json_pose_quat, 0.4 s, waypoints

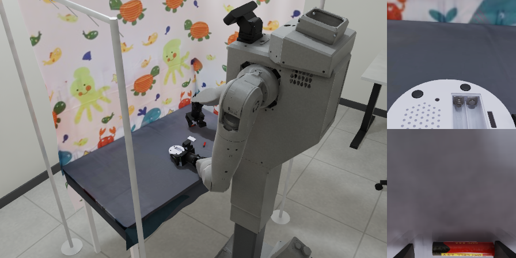R 649 -418 16, 24 -13 -96, 41 91 -2, 58. L 540 -108 38, 98 -14 -11, -14 -99 2, 89. Base. Camera -483 1163 1309, 48 -67 -56, -81 -58 0
{"right": {"position": [0.649, -0.418, 0.016], "rotation": [0.134, 0.208, 0.968, -0.039], "gripper": 0.058}, "left": {"position": [0.540, -0.108, 0.038], "rotation": [0.056, 0.744, -0.046, 0.664], "gripper": 0.089}, "base": [0.000, 0.000, 0.000]}

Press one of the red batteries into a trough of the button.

{"right": {"position": [0.650, -0.416, 0.016], "rotation": [0.133, 0.211, 0.968, -0.038], "gripper": 0.039}, "left": {"rotation": [0.059, 0.743, -0.046, 0.665], "gripper": 0.083}}
